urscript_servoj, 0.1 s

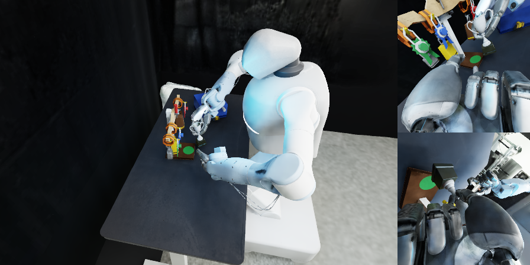R joints 73 -47 -4 108 -74 -8 -23, 394 16 122, -13 66 -74, -98 0 17, 8, tips -49 -85 193, -45 -98 193, -27 -76 98, -7 -80 92, 11 -87 83. L joints 72 -77 -9 112 43 -12 -26, 371 156 127, 46 -89 -1, -35 -17 -92, 39, tips -50 73 198, -49 121 198, -22 76 100, -3 78 94, 16 85 83. Camera 309 932 973, 7 -74 -67, -100 -10 0
servoj([1.2733, -0.8197, -0.0635, 1.8855, -1.2994, -0.1334, -0.3959]) # right
rq_move(235) # right
set_thumb([-0.049, -0.085, 0.193]) # right
set_index([-0.045, -0.098, 0.193]) # right
set_middle([-0.027, -0.076, 0.098]) # right
set_ring([-0.007, -0.080, 0.092]) # right
set_little([0.011, -0.087, 0.083]) # right
servoj([1.2534, -1.3384, -0.1572, 1.9627, 0.7524, -0.2080, -0.4605]) # left
rq_move(152) # left
set_thumb([-0.050, 0.073, 0.198]) # left
set_index([-0.049, 0.121, 0.198]) # left
set_middle([-0.022, 0.076, 0.100]) # left
set_ring([-0.003, 0.078, 0.094]) # left
set_little([0.016, 0.085, 0.083]) # left

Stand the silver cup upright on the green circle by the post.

servoj([1.1998, -0.7518, -0.0254, 1.8387, -1.3349, -0.1468, -0.3811]) # right
rq_move(255) # right
rq_move(148) # left
set_index([-0.049, 0.120, 0.198]) # left
